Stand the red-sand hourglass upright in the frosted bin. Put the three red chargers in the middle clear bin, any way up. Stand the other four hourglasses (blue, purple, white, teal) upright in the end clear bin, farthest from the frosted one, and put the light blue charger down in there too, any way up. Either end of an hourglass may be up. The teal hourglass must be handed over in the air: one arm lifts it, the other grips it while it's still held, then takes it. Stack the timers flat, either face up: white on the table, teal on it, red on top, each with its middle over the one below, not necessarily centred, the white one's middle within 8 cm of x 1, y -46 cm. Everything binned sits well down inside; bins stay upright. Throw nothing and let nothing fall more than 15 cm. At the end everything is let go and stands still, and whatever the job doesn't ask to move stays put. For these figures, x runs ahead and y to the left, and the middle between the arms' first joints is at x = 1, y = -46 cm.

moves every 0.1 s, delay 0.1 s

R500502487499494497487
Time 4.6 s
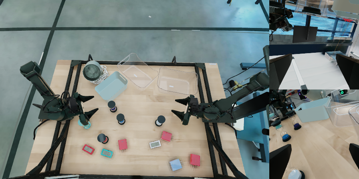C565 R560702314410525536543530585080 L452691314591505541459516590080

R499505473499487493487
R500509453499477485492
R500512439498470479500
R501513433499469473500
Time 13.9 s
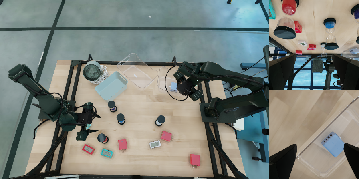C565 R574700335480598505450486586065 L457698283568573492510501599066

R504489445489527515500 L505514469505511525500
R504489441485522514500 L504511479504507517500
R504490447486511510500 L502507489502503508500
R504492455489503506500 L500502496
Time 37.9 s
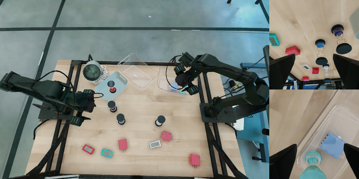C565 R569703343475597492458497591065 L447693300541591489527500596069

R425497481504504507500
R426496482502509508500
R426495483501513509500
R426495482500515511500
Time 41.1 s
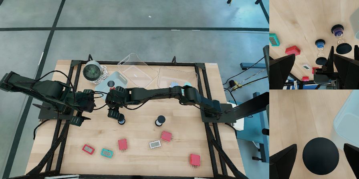C565 R467711319437577513521500598065 L447693300541591489527500596069

R499503500
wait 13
R501502498
hold
hold
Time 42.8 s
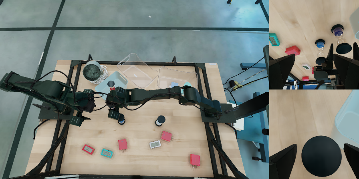C565 R467713318437577513521500598065 L447693300541591489527500596069

hold
hold
R499498500
hold
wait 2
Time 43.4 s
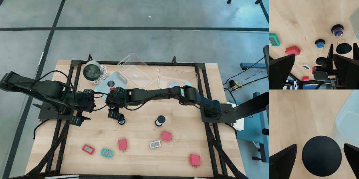C565 R467712318437576513521500598065 L447693300541591489527500596069

hold
R500500499501500500460
R500499500500500500460
R500500502500501500460
R500501500500500500460
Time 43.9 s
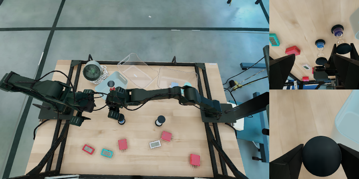C565 R467712318437577513521500598045 L447693300541591489527500596069

R500501500500500500460
R501501500500500500460
R501491501
R502480501
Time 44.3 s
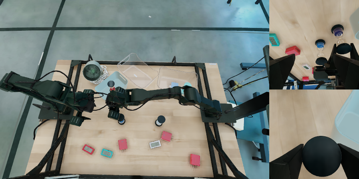C565 R467712318437576513521500598045 L447693300541591489527500596069

R505468502500499499490
R509464504500498499490
R506476504
R502492501
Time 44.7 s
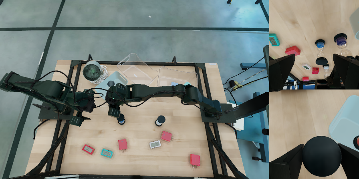C565 R469701319437577512520500598045 L447693300541591489527500596069

hold
hold
hold
hold
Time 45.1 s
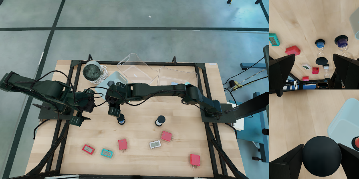C565 R469700319437577512519500598045 L447693300541591489527500596069

hold
R500501502
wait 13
R500498501
hold
hold
hold
hold
hold
hold
hold
R509487503500498500490
R518474507
R538467516500497499490
R552466520500496499490
